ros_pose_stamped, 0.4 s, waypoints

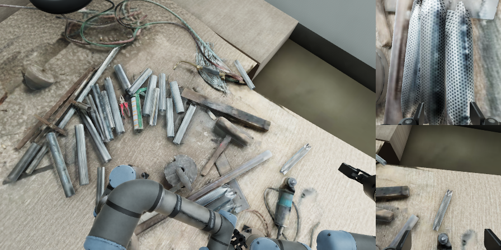R 373 -421 545, 52 1 -86, -1 -100 -1, 87. L -1 -137 95, 38 36 -85, -37 -79 -49, 59. Camera 52 37 1258, 29 14 -95, 45 -90 0
right_pose: {position: {x: 0.3731, y: -0.4206, z: 0.5450}, orientation: {x: -0.964, y: 0.005, z: -0.267, w: 0.004}}
right_gripper: {position: 0.0871}
left_pose: {position: {x: -0.0006, y: -0.1367, z: 0.0950}, orientation: {x: -0.934, y: 0.234, z: -0.143, w: 0.229}}
left_gripper: {position: 0.0587}

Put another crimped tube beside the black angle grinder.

right_pose: {position: {x: 0.3732, y: -0.4205, z: 0.5450}, orientation: {x: -0.964, y: 0.005, z: -0.267, w: 0.004}}
left_pose: {position: {x: 0.0167, y: -0.1395, z: 0.0303}, orientation: {x: -0.933, y: 0.235, z: -0.144, w: 0.233}}
left_gripper: {position: 0.0586}
